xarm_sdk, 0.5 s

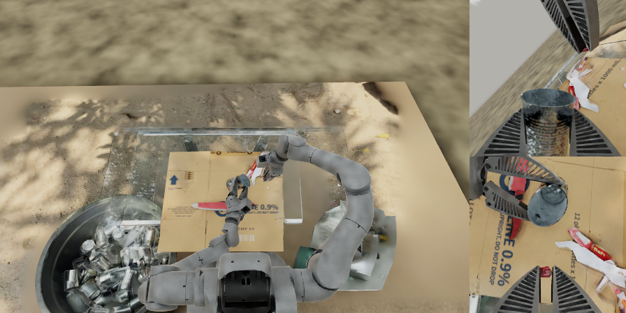R 559 -143 144, 4 20 -98, 99 9 6, 17. L 547 -14 111, 95 -19 -24, -31 -67 -67, 70. Camera -100 27 1377, 54 -1 -84, -2 -100 0
right.set_servo_cartesian([558.5, -142.6, 143.7, 176.6, -11.2, 96.1])
right.set_gripper_position(124)
left.set_servo_cartesian([546.6, -14.1, 110.9, -110.0, -44.3, -87.1])
left.set_gripper_position(498)

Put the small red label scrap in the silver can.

right.set_servo_cartesian([553.3, -85.9, 168.9, 175.4, -13.8, 101.0])
right.set_gripper_position(101)
left.set_gripper_position(420)
